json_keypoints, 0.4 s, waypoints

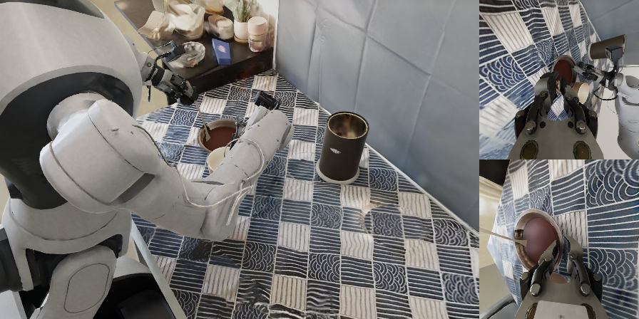R 454 110 38, 16 66 -74, 63 -64 -44, 10. L 369 269 126, 70 -37 -61, 23 -70 68, 2. Camera -67 -713 938, 36 61 -71, 86 -52 0
{"right": {"points": [434.5, 31.2, 126.1, 444.5, 119.7, 44.3, 463.4, 100.4, 31.1]}, "left": {"points": [285.2, 313.0, 199.6, 371.6, 261.3, 133.5, 366.5, 277.0, 118.2]}}

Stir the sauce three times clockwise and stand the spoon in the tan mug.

{"right": {"points": [434.7, 31.2, 126.2, 447.7, 116.4, 42.1, 460.3, 103.5, 33.4]}, "left": {"points": [317.1, 313.4, 219.2, 403.6, 264.5, 151.1, 402.1, 281.2, 140.2]}}
